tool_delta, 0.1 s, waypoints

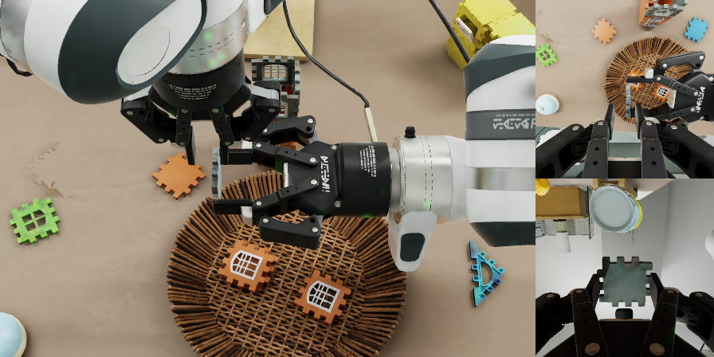R -45 680 395, -100 1 -1, 1 0 -100, 54. L -57 623 396, 0 100 1, 100 0 1, 28. Camera 867, 0 86 51, 100 0 0

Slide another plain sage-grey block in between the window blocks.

R500500500500500500460 L500501515500499500501
